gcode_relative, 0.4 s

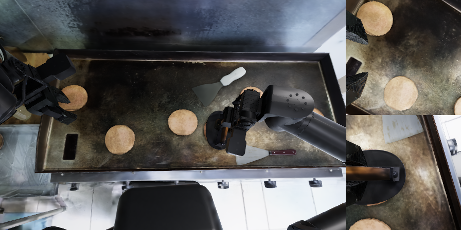R 338 -236 43, 0 -1 -100, 26 97 -1, 21. L 375 292 170, 9 -15 -98, -86 -50 0, 52. Camera 150 1 801, 31 -5 -95, -2 -100 5

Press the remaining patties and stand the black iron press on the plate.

T1 G91 G1 X-3.3 Y-1.2 Z-10.1 A-0.1 B0.5 C-0.2 S0.0
T2 G91 G1 X0.0 Y0.0 Z0.0 A0.0 B0.0 C0.0 S51.8
